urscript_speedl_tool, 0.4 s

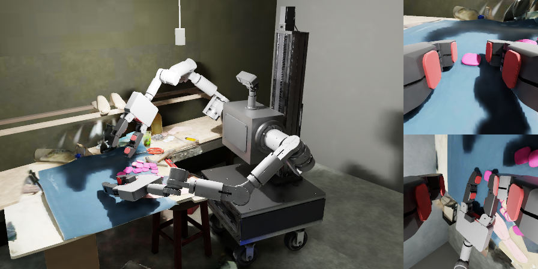R -404 670 1628, -42 73 -54, 45 68 58, 106. L -443 828 1568, -73 24 64, 66 1 75, 70. Base. Camera 855, 0 34 94, 100 0 0

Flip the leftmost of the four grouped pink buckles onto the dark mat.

speedl(in_tool([0.000, 0.000, 0.000, 0.00, 0.00, 0.00]), a=5) # right
rq_move(0) # right
speedl(in_tool([-0.006, -0.003, 0.002, 0.01, 0.01, 0.00]), a=5) # left
rq_move(99) # left
set_base([0.000, 0.000, 0.000])
